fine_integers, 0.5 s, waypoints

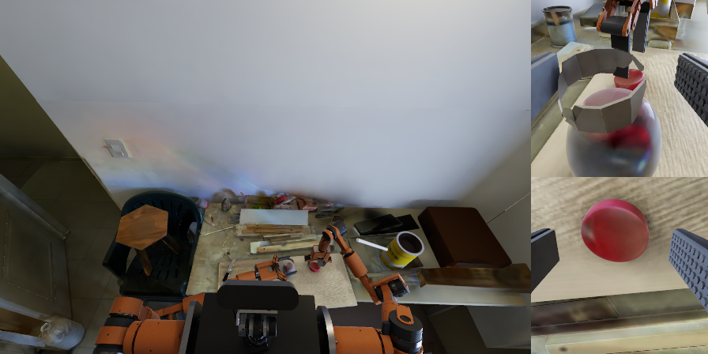R 407 -281 67, 0 -1 -100, 1 100 -1, 70. L 374 -148 138, 37 -89 -26, -93 -38 0, 71. Camera -80 -14 1319, 66 1 -75, 3 -100 1
40700,-28110,6715,-138,-31406,198,7050,37411,-14810,13760,17184,-11488,13111,7065

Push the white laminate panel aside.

40787,-28094,11262,-170,-31444,-78,7256,38397,-14298,19353,17280,-11579,13049,7260
